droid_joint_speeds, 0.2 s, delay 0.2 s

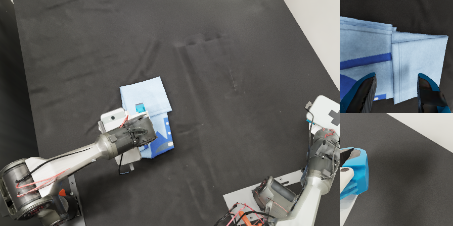R joints -59 52 -27 1 24 136, 235 -508 88, 51 -49 -70, -66 -75 4, 0. L joints 12 96 -71 23 63 -37, 272 62 69, 37 5 -93, 90 21 37, 57. Camera -23 -18 952, 33 -1 -94, -6 -100 -1

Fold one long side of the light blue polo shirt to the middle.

[-0.03, 0.00, 0.00, 0.06, 0.00, -0.06, 1.00, 0.26, 0.09, -0.12, -0.35, 0.00, 0.41, 0.58]
